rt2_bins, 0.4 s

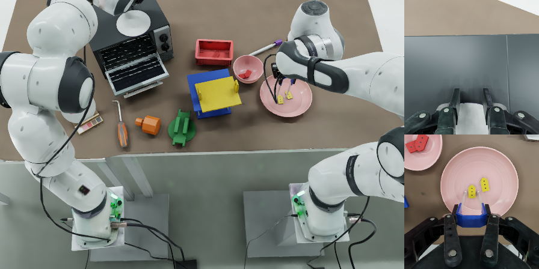R 368 -288 133, 0 0 -100, 2 -100 0, 44. L 656 280 205, 38 20 -90, 40 -91 -3, 30. Camera -317 18 1165, 42 0 -91, -2 -100 -1

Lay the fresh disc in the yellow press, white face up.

0 128 128 128 128 128 128 127 120 124 128 128 128 128 167
